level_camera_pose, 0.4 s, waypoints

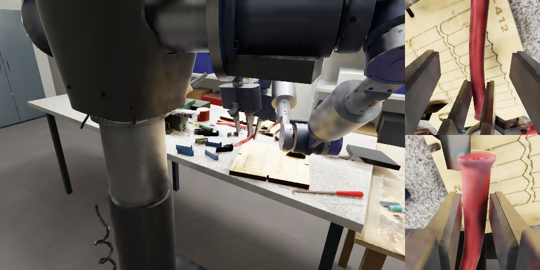R 195 377 883, -14 99 -4, 79 9 -61, 18. L 156 341 847, 19 98 0, -68 13 72, 46. Camera 503, 0 39 92, 100 -1 0
R549594471486599496579509439018 L539585462519598500432513572046

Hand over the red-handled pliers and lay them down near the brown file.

R553595470485599495576508435000
